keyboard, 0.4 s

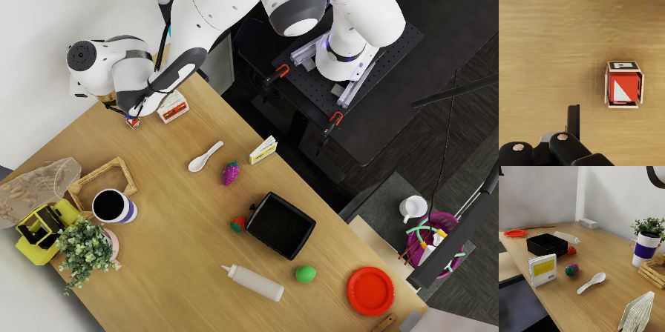R -363 1146 432, -2 100 4, 69 4 -72, 69. Camera 1474, 0 98 22, 100 0 0

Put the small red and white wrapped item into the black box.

> f1 x1
